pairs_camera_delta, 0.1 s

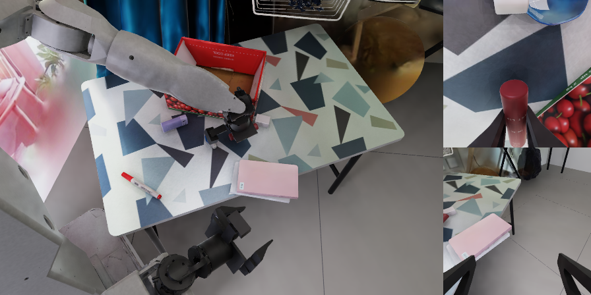R 70 172 704, 75 -30 59, 60 70 -39, 89. L 61 -48 1012, 10 27 96, -41 -86 29, 21. Camera 869, 0 -52 -86

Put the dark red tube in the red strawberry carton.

R: position x=-1 y=-2 z=+1 grip=-1 | L: position x=+4 y=+2 z=-36 rotation rx=+2.5 ry=+1.3 rz=-13.1 grip=-12
